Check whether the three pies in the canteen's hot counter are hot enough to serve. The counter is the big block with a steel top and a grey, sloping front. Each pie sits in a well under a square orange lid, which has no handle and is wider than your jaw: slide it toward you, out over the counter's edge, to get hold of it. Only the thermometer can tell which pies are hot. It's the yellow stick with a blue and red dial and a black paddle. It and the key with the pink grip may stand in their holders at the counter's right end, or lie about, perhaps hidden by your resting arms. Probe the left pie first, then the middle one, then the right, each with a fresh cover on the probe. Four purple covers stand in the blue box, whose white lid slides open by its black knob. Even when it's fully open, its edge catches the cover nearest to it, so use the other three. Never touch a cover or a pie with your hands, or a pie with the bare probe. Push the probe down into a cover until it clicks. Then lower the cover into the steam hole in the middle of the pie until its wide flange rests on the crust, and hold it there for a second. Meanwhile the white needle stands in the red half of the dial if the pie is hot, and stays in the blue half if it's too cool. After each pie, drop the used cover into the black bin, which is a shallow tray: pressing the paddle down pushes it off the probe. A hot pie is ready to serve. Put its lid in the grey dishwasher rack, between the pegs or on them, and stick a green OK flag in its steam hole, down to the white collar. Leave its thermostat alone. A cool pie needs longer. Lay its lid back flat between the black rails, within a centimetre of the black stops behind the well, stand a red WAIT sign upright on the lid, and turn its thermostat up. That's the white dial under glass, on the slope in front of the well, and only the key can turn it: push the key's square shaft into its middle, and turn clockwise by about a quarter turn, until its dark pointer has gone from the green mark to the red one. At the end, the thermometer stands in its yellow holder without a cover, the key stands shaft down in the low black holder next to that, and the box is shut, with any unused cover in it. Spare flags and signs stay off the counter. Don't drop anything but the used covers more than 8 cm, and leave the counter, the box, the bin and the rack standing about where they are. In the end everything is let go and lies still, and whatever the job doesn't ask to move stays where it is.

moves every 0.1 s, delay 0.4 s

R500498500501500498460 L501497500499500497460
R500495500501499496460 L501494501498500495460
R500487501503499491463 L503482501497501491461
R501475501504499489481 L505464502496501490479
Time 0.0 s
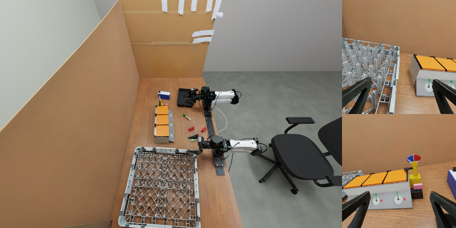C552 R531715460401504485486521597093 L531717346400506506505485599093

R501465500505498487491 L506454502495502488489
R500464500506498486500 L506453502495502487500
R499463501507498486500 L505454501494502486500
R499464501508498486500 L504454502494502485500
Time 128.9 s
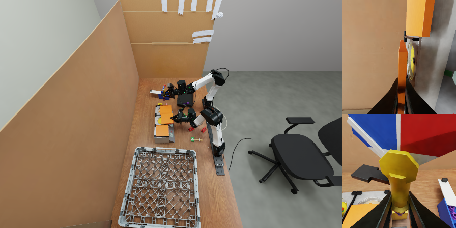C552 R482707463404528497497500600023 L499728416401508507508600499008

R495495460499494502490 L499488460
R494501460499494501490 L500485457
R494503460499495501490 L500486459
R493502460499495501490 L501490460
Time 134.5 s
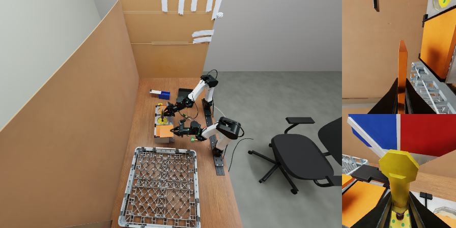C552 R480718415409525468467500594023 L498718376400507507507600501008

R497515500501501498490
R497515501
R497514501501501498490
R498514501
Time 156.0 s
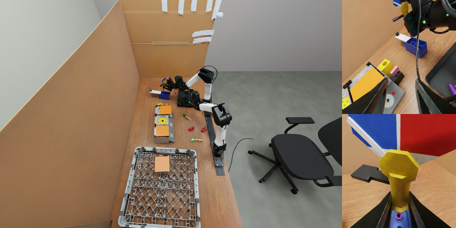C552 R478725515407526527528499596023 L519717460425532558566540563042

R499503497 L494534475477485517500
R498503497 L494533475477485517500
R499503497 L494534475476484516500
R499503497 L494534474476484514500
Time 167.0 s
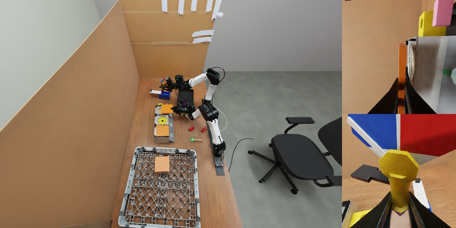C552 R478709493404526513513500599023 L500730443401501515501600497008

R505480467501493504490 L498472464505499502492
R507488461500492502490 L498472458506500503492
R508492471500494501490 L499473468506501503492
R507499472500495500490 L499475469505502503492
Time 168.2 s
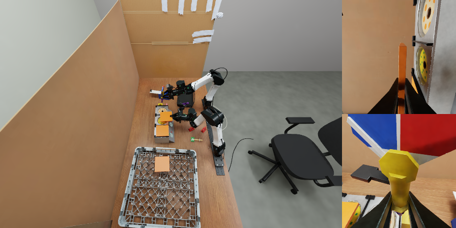C552 R479704456403522486486500599023 L498725416401503512503600496008

R502514490500499499490 L504482487505502503492
R502516492 L504482488505502503492
R502515493500499499490 L504483488505502503492
R502511496 L504483490505502503492
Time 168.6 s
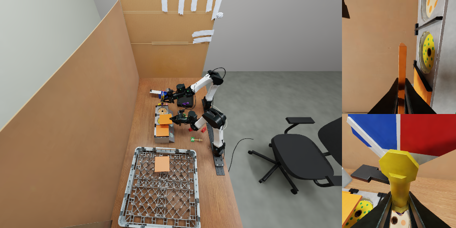C552 R479707447405522480479500598023 L497723408401503513503600496008

R502510499 L504484493505501503492
R502510500 L504484495505501503492
R502511501 L504485495505501503492
R502512501 L504485495505501503492
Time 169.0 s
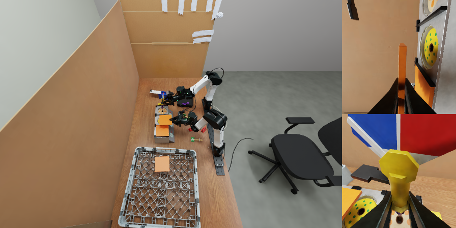C552 R480711444405522478478500597023 L497723405401503514503600496008

R502510501 L504485495505501503492
R501507501 L505485495505500503492
R501505501 L504485495505500503492
R501502501 L504485495505500503492
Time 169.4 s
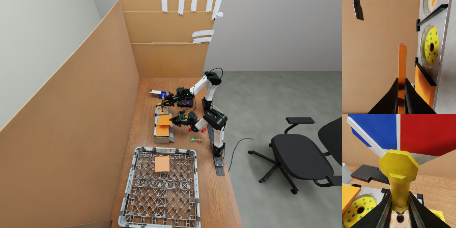C552 R480714443405522478478500597023 L497723405401503514503600496008

R502502501 L505485495505500503492
R502502501 L505485495505500503492
R502501501 L504485495505500503492
R502501501 L504485495505500503492
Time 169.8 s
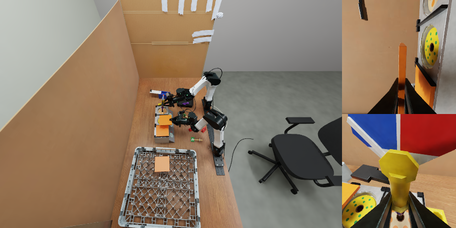C552 R480715443405522478478500597023 L497723405401503514503600496008

R502501501 L504485495505500503492
R502501501 L504485495505500503492
R502501501 L505485495505500503492
L504487495504500502492
L502493497
L502497497
L502498498
R500498500 L502498498
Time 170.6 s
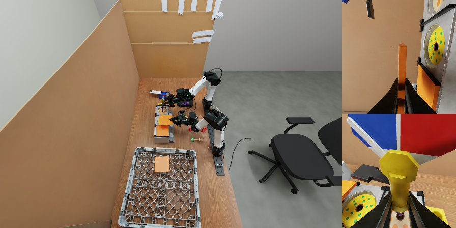C552 R480716444405523478478500597023 L497719405401501514501600499008

R500498500 L501498498
R500498500 L501498498
R500498500 L502498498
R500498500 L502498498
R500498500 L501498498
R500498500 L501498498
R500498500 L502498498
R500498500 L502498498
L501498498
R500498500 L501498498
R499502500501500500490 L502498498
R498506500502500499490 L502498498
R498510500502500498490 L502498498
R497515500502500497490 L501498498
R497519499502500496490 L501498498
R496523499502500495490 L501498498
R496524499502500495490 L501498498
R496524499502499496490 L501498498
R496523499502499496490 L501497498
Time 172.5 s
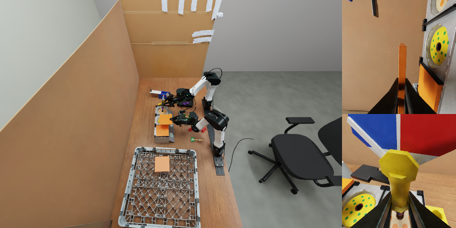C552 R480717444405524479478500598023 L497719405401501514501600500008

R496524499502499495490 L501497498
R497525499502499495490 L501498499
R496524499502499496490
R500527499502499494490
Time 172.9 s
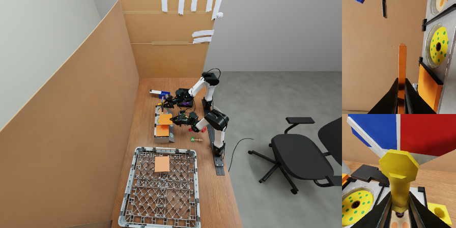C552 R479722444406527479478500598023 L498719404401501514501600500008

R503530500503499492490
R505529501503499492490
R506530501503499492490
R506530501503499492490
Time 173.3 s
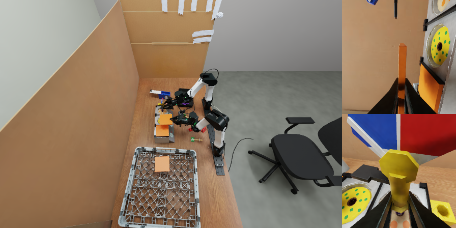C552 R478727443407530479478500598023 L498719404401500514500600500008

R506531501503499491490
R507533501503499491490
R508535501503499490490
R509537501503499489490
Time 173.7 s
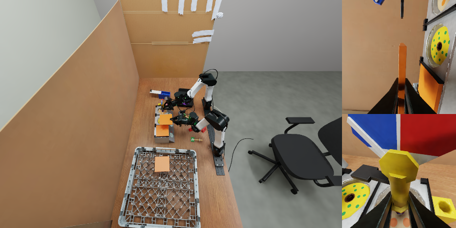C552 R479729444407532480478500598023 L498719404401500514500600501008

R509537502503499489490
R509537501503499489490
R509537502503499489490
R509537501503499489490
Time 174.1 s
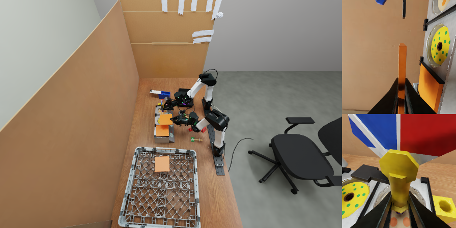C552 R479729444408532480478500598023 L498719404401500514500600501008

R509537501503499489490
R509537501503499489490
R509537501503499489490
R509536501503499489490
R509536501503499489490
R509536501503499489490
R509536502503499489490
R509536501503499489490
R509533501503499490490
R509533502503499490490
R509533502503499491490
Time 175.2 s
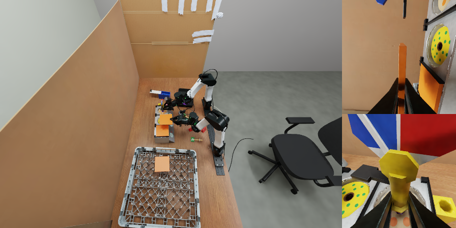C552 R479730444408533480478500598023 L498719404401500514500600501008

R509533502503499491490
R509534502503499490490
R509535502503499490490
R509534502503499490490
R507519502502500494490
R504504502501500497490
R502489501500499501490
R501484501499499503490
R502470501499499506490
R503458502498500509490
R503451501498499510490
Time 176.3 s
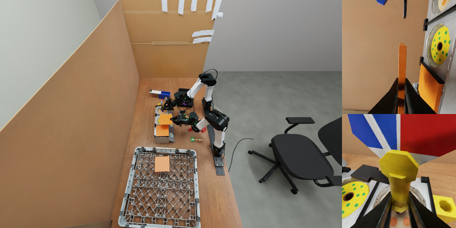C552 R479730444408533480478500598023 L498719404401500514500600501008

R501444501498499511490
R499443501498499510490
R496443500498499509490
R501439505498500510490 L499501505
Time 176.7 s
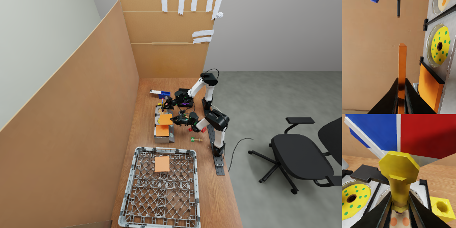C552 R480723444407529480479500598023 L498719404401500514500600501008

R507437509498500510490 L499503511
R517451518499501507490 L499503519501500499492
R521463525499502505490 L497504526502500500492
R525478529500503502490 L497505533
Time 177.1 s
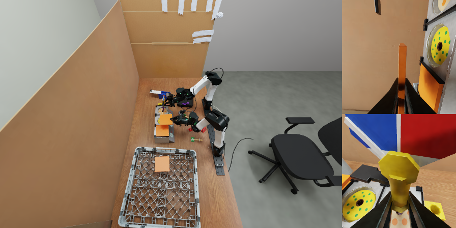C552 R482714444406528480479500598023 L498719404401500514500600501008

R521490521 L497507526502500499492
R521493521501501500490 L497507529503499499492
R524490524501501500490 L496507535504499500492
R529486529501501500490 L496509543504499500492
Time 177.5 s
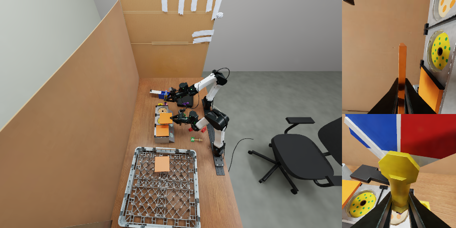C552 R489705452405527483483500598023 L497719409401500515500600502008

R519483519501500503490 L498510532
R518489517501499503490 L498509531503499499492
R522501520501499500490 L497509534503498499492
R528506527502500499490 L497510543504499499492
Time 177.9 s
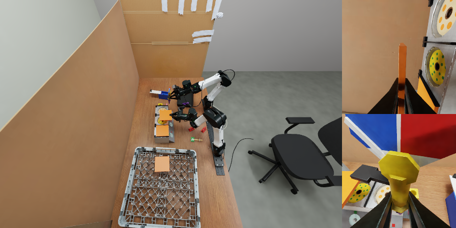C552 R497706461406533488488501599023 L497719419401499516500600505008

R519498517 L499510533
R518501514502498502490 L499511529
R520509516502498500490 L498512529502498499492
R525516522502500499490 L498513536503499500492
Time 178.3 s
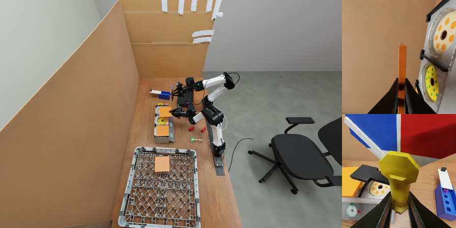C552 R505707469407535492492501600023 L496720429401499515500600508008

R517508513 L501512529
R516509511502497501490 L501515521
R517513514502497500490 L500517516
R521519518502499499490 L500519517501499499492
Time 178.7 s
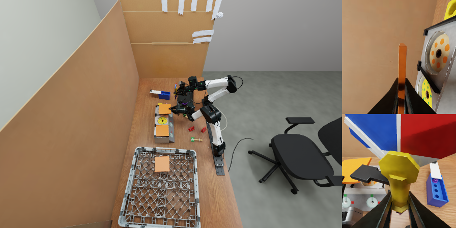C552 R512712477407538496496501600023 L495721437401498515500599511008

R515512510502497501490 L501517515
R513509507502496501490 L502516513
R511507507502496501490 L502515510
R511508508502497501490 L502516509
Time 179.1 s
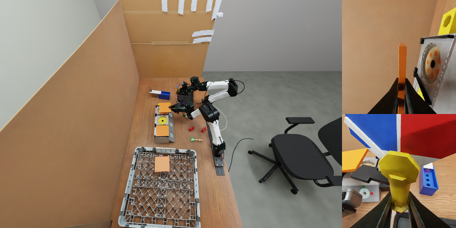C552 R519719484408540499500501600023 L494724441401498514500599511008

R509506506502496502490 L502515509
R507503504502496502490 L502514509
R504499500503496503490 L502511509
R502498499502496502490 L502509509
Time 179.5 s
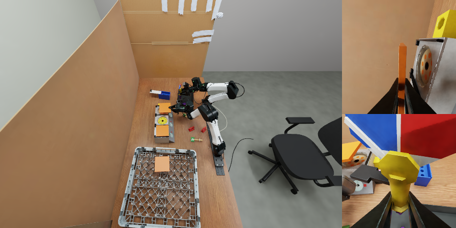C552 R523724488409542501502501600023 L494726442401499514500599512008

R502499501502496502490 L502508509
R503500503501497502490 L502508509
R503502502501497501490 L502508509
R503502501501497501490 L502508507
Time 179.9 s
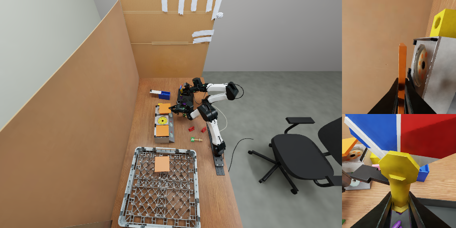C552 R525727490410543501501501600023 L494727442401499514500599512008

R502500501501497501490 L502505504
R501500500501497501490
R500498499500497501490
R499498498500497501490
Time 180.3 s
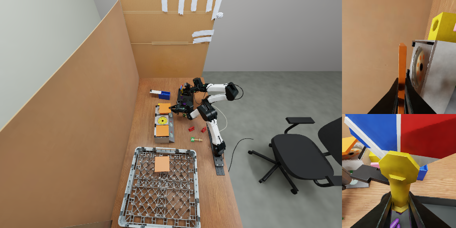C552 R527728491410543501501500600023 L495729444401499515501599512008

R499497498500497502490
R499497499501497502490
R499497499501498502490
R499496499501498502490
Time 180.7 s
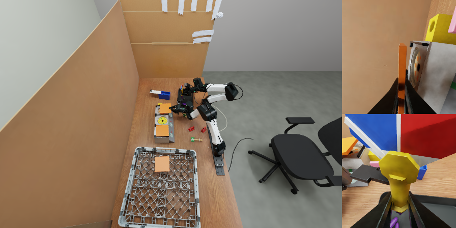C552 R527728492410543501501500600023 L495729444401499514500599512008

R499496499
R499495500501498502490
R499496500
R499495500
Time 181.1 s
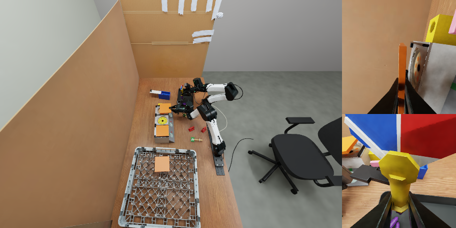C552 R527729491410544501501500600023 L495730444401499514500599512008

R499495499501498502490
R499495499501498502490
R499495500501498502490
R499496500
R499496500
R499495500501498502490
R499495499501498502490
R499495500501498502490
R499495500501498502490
R499495500501498502490
R499495500501498502490
R499495500501498502490
R499495500501498502490
R499495500501498502490
R499495500501498502490 L500502502501500501492
R498495499501498502490 L501503504502501503492
R498496499 L500512501500501501492
R498496500 L499520496496501499492
R499496500 L498509490496500500492
R499496500 L498496484497499501492
R499496501 L500505491489499500492
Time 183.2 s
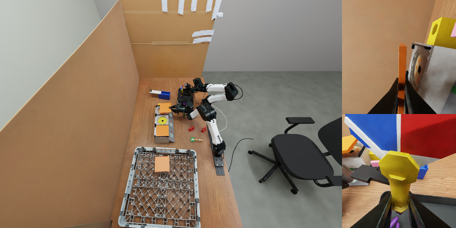C552 R527729491410543500500500600023 L495730445401496514498599516008

R499497501 L501516499482499498492
R499497501 L500512501485499498492
R498496501 L498508500489499499492
R499496501 L498503499494499500540
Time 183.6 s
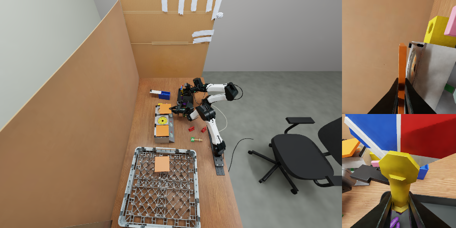C552 R527729491410543500499500600023 L496733444401496514498599514008

R499496501 L498501499496499500540
R498496501 L499502498496499500527
R498496501 L499504498496500499500
R499497501 L499505498496500499500
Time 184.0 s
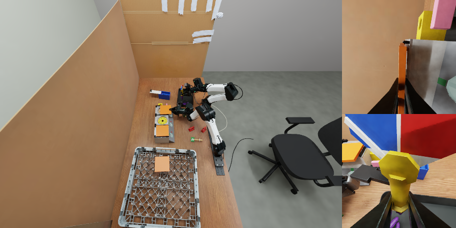C552 R527728491410543499499500600023 L495735444401498514499600504020

R499497501 L499504498496500499500
R498496501 L500504498496500499500
R498497501 L502505496498500499500
R499497501 L505506493500500498500
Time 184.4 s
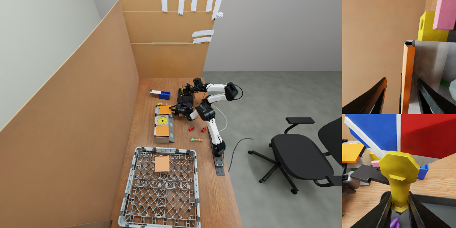C552 R527729491410543499499500600023 L495734445401498514499600504046

R499497501 L509499494507500498500
R499496501 L513492494512500498500
R499496501 L517492495518500497500
R498496501 L519491494521500497500
R498496501 L518490493523500497500
R499496501 L517490492522500497500
R499496501 L513491492518500497500
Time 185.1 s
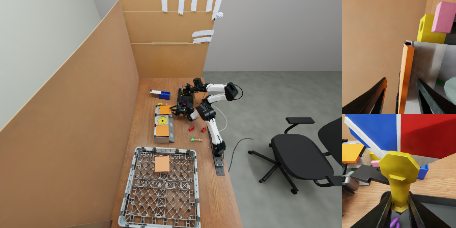C552 R527729491410543499499500600023 L498735445401498515500599513046

R499496501 L510491492514499498500
R498496501 L506490492512499499471
R499497501 L503490491510499499471
R499496501 L502492491512500498485
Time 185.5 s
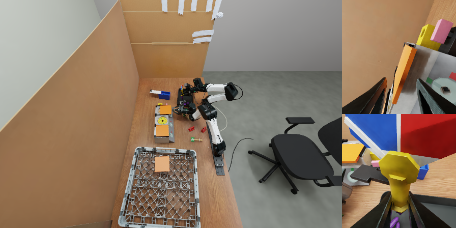C552 R527729491410543499499500600023 L503735445401498515503594533046

R499496501 L501492491516500497500
R498496501 L501491491520500497500
R498497501 L500490491523500497500
R499497501 L496497494520501496500
